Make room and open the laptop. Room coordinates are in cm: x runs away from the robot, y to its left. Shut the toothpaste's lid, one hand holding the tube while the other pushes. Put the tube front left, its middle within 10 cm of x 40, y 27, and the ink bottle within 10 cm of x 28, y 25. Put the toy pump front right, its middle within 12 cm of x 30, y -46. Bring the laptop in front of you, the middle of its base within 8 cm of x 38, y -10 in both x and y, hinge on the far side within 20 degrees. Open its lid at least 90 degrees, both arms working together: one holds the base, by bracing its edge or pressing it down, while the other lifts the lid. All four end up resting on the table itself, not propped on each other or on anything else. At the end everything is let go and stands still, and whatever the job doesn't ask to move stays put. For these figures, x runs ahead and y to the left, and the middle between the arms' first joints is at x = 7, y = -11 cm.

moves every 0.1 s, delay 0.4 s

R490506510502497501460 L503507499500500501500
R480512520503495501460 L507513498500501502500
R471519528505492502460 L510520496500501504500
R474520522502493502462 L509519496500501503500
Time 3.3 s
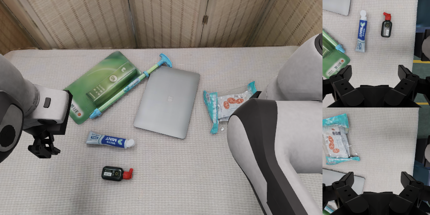C565 R552641295499600499498499400085e552556177 L428644295500600498499498400085e427556179

R471524523502493503477 L510522496500500504500
R470525526502492503488 L510523496500500504500
R466526530503491504500 L512525495500501504500
R472522522502492504500 L510521496500501504500
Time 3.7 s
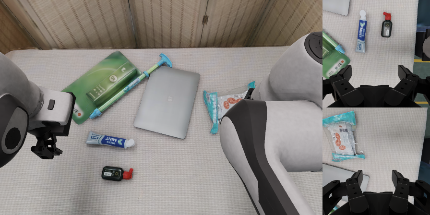C565 R549642300499600505502505400048e553555179 L429646295498600498498498400085e427556179

R471522523501492504500 L510522496500500504500
R470522527502491504500 L510523496500500504500
R466522532503490504500 L511526496500501505500
R472518525502492503500 L509522497500501504500
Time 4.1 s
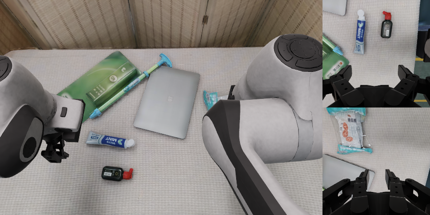C565 R541647307498600509509509401031e553552186 L432651294495600499497499400085e428556179

R471520527502492503500 L509523496499501504479
R469521529502492503500 L509524496499500505479
R465523533503490504500 L510527496499501505481
R472520526502492503500 L509523497499500504495
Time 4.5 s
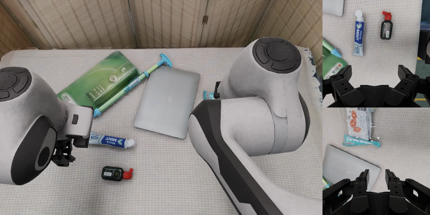C565 R534652314495599513516514402031e553550194 L434656293493600500496500400085e428556179

R471521527502492503500 L509524497499501504500
R470522529503492503500 L510525496499501505500
R465523533504491504500 L511528495499501505500
R472520526502492503500 L509523496499501504500
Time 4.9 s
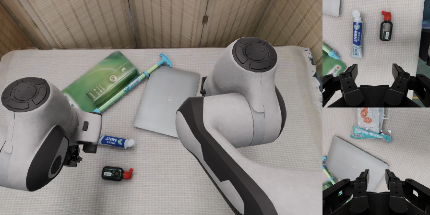C565 R527657321493598517522518404031e552549203 L437660291489599501495500400064e429556179

R471522527502492503500 L509524495499501504500
R470523530502491503500 L509525495499501505500
R466524534504491503500 L511527494500501505500
R472520526502493503500 L510523495499500504500
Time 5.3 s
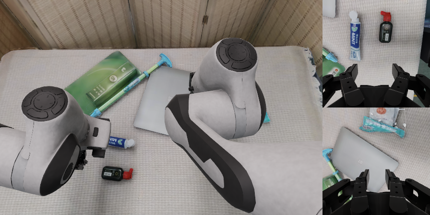C565 R520660327490597520528522406031e550548212 L439664290487599501494500400064e429555181

R471522527502492503500 L510524494499501504500
R469523529503491503500 L510525494499501504500
R466524534505491503500 L511528493499501505500
R473521527503493502500 L509524494499501504500
